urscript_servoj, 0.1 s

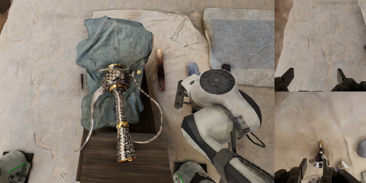R joints -20 -5 27 -157 -26 144 -50, 362 -474 88, -5 -29 -95, 98 -18 1, 36. L joints 4 -64 7 -162 2 125 7, 345 528 381, 46 -1 -89, 0 -100 1, 88. Camera 297 -196 685, 20 3 -98, 5 -100 -2
servoj([-0.3458, -0.0948, 0.4728, -2.7450, -0.4511, 2.5143, -0.8766]) # right
rq_move(152) # right
servoj([0.0648, -1.1211, 0.1154, -2.8345, 0.0386, 2.1739, 0.1153]) # left
rq_move(0) # left

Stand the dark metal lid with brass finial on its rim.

servoj([-0.3561, -0.0304, 0.4754, -2.6971, -0.4930, 2.5125, -0.8586]) # right
rq_move(151) # right
